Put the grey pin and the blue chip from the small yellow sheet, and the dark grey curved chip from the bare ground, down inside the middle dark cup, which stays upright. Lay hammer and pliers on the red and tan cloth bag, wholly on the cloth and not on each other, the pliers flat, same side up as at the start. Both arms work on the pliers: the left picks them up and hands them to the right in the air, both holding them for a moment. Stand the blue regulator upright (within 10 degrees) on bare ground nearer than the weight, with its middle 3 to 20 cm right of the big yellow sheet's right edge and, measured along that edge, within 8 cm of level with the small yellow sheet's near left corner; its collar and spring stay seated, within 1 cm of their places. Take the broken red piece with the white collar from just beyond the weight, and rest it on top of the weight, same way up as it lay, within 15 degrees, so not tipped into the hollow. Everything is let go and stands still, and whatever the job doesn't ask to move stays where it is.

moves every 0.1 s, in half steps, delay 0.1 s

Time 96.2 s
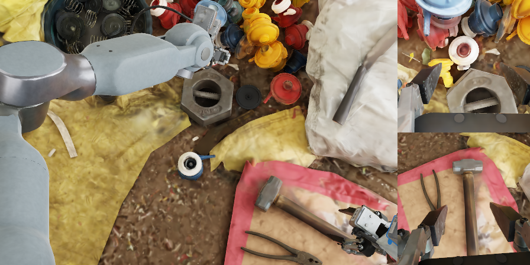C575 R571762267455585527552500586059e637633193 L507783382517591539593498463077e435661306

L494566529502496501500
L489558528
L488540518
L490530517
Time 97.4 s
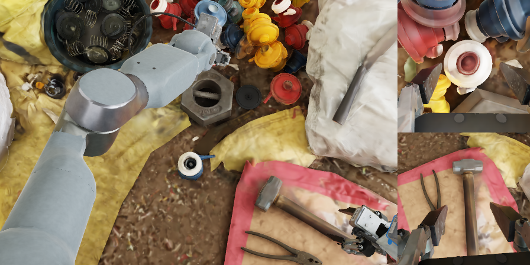C575 R571762267455585527552500586059e637633193 L508800389516590540594499465077e458672300

L498514507
L494512508
L491506505501498502460
L490502503501498502460
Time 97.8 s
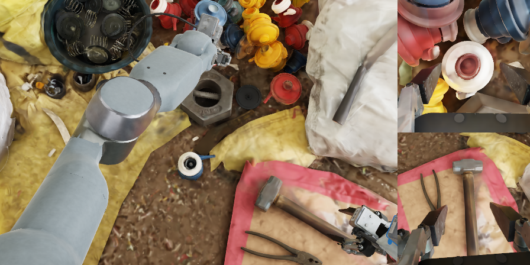C575 R571762267455585527552500586059e637633193 L508802390516590540594499465068e463674298

L496500501501500502460
L496500501500500500460
L496500501500500500460
hold
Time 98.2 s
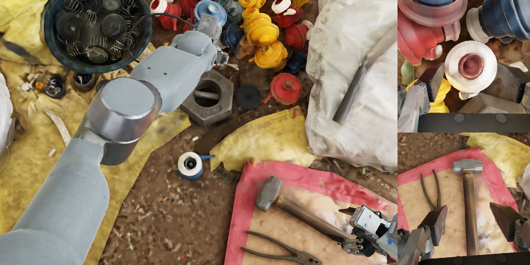C575 R571762267455585527552500586059e637633193 L507802390515590540594500466068e460673299

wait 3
L500488500
L502478499
L508456500
L518440497
L522430498
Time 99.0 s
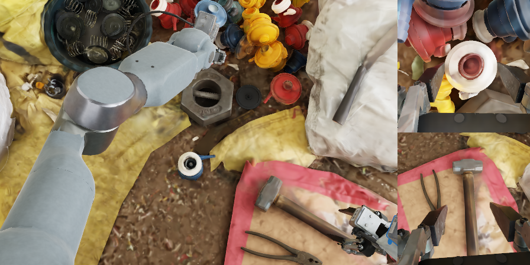C575 R571762267455585527552500586059e637633193 L505794390513591540594501467068e450668303

L527430492
L522450469
L514470448
L511490437
